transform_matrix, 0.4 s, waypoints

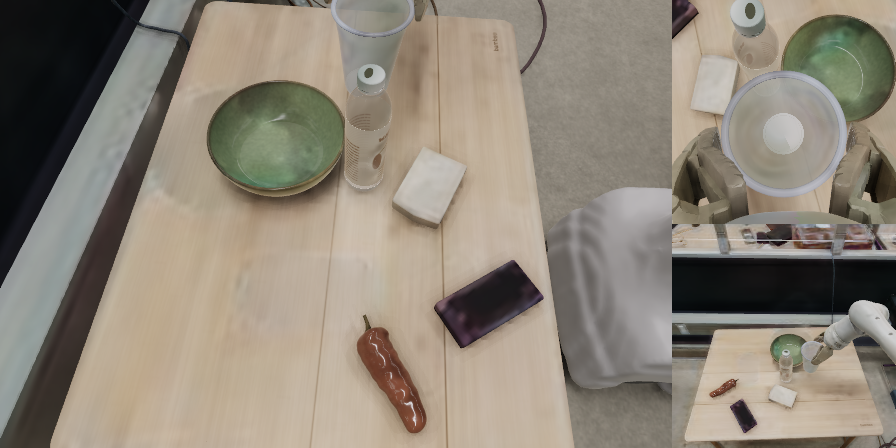R 602 -150 203, 14 48 -87, 96 -28 0, 103. Camera 614 338 554, 3 -46 -89, -100 -7 0
matrix: 0.239 0.961 0.141 0.602 0.832 -0.278 0.480 -0.150 0.500 0.003 -0.866 0.203; gripper: 0.103

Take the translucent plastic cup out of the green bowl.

matrix: 0.239 0.960 0.146 0.497 0.832 -0.280 0.479 -0.207 0.500 0.007 -0.866 0.188; gripper: 0.100
